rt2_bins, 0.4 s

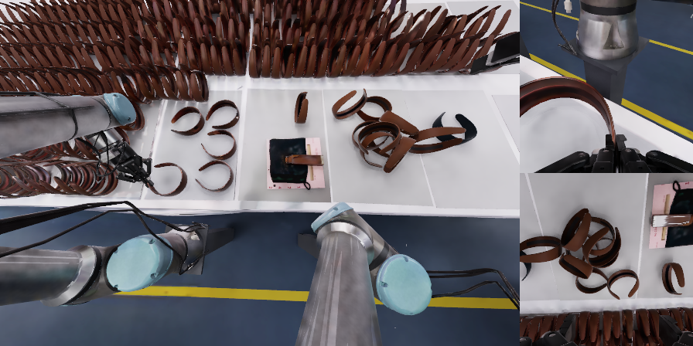R 374 -368 431, 48 -1 -88, 1 100 0, 87. L 223 462 55, -58 -39 -71, -58 82 2, 5. Camera 107 6 644, 29 5 -95, 7 -100 -3

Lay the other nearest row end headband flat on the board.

0 128 128 128 128 128 128 1 128 127 115 128 128 128 255
